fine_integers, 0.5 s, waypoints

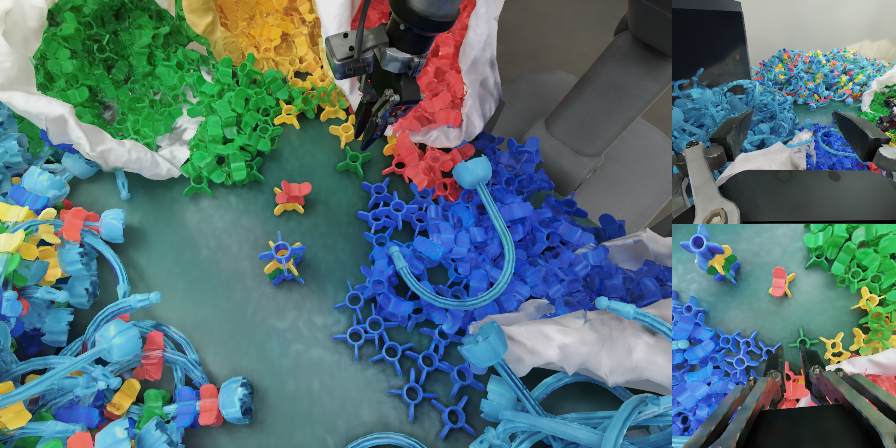R 551 -105 93, 29 -10 -95, -32 -95 0, 20. L 418 339 387, 93 -26 -26, -26 -96 2, 88. Camera 801 144 541, -28 -35 -89, -76 65 -2
55073,-10481,9257,30149,-4983,4726,1990,41841,33871,38729,23401,-2898,17925,8820

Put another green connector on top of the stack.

51382,-11739,7179,30488,-4334,4199,2064,41841,33871,38729,23401,-2898,17925,8820
